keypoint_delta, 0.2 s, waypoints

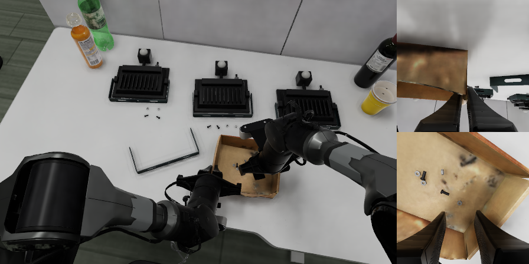R 163 660 225, 1 100 -1, 96 0 27, 36. L 36 655 225, 18 68 71, -98 8 18, 6. Camera 705, 0 89 45, 100 0 0

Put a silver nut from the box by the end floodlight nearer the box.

R498498500497501501505500505 L499501499505498500496499502
